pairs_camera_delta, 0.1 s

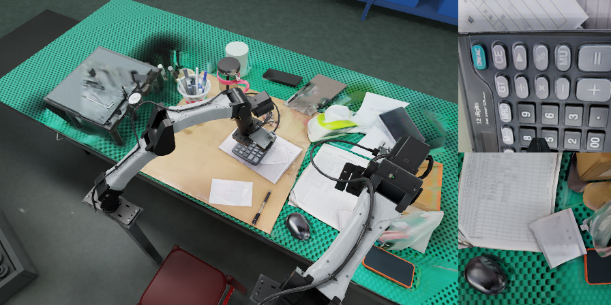R 338 90 722, 23 14 96, 88 40 -27, 98. L 82 -41 1081, 22 45 86, -59 77 -25, 0. Camera 958, 0 -56 -83

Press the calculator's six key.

R: position x=+0 y=+0 z=+0 | L: position x=+1 y=+7 z=+10 rotation rx=-0.1 ry=-0.9 rz=+0.6
